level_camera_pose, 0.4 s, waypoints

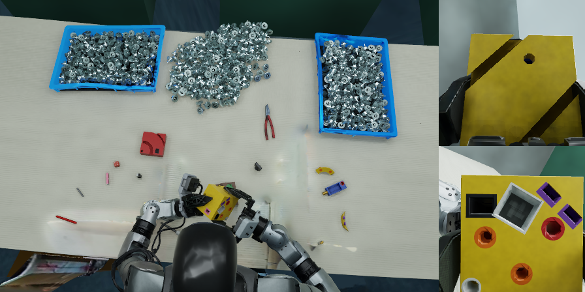R 9 992 165, -87 -4 50, 47 -41 78, 81. L 3 989 172, 81 -58 9, -58 -81 -8, 72. Camera 1158, 1 95 31, 100 -1 0
R502748291413496550547459578081 L501747293581442509442419492072

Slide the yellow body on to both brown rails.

R500748292413495550547459578082 L501747293581442509442419492031
